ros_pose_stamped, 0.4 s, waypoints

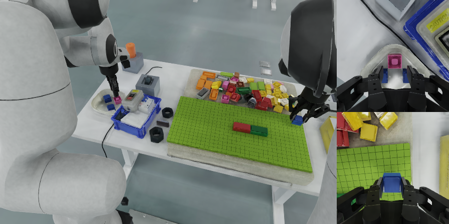R 525 -330 70, -1 1 -100, -8 -100 -1, 30. L 521 428 31, -1 0 -100, -76 -65 0, 43. Camera -115 2 679, 65 18 -74, 26 -96 0
right_pose: {position: {x: 0.5254, y: -0.3297, z: 0.0698}, orientation: {x: -0.999, y: 0.038, z: 0.003, w: 0.004}}
right_gripper: {position: 0.0296}
left_pose: {position: {x: 0.5206, y: 0.4276, z: 0.0309}, orientation: {x: 0.909, y: -0.416, z: -0.004, w: 0.000}}
left_gripper: {position: 0.0426}

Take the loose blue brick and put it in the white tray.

right_pose: {position: {x: 0.5230, y: -0.2254, z: 0.1012}, orientation: {x: -0.967, y: 0.026, z: 0.003, w: 0.255}}
right_gripper: {position: 0.0001}
left_pose: {position: {x: 0.5219, y: 0.4093, z: 0.1075}, orientation: {x: 0.902, y: -0.430, z: 0.025, w: 0.029}}
